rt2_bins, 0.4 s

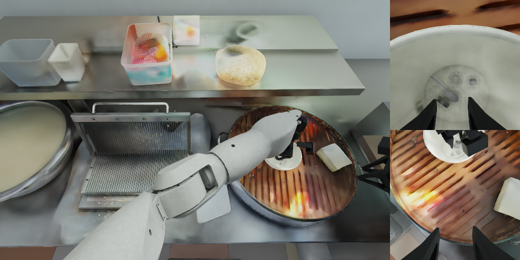R 379 -437 315, 36 36 -86, 70 -71 -1, 35. L 533 -287 135, -4 -13 -99, -95 31 0, 33. Base. Camera 161 59 849, 57 0 -82, 1 -100 0

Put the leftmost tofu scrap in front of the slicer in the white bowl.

0 128 128 128 128 128 128 154 130 129 128 128 128 129 160 128 128 128
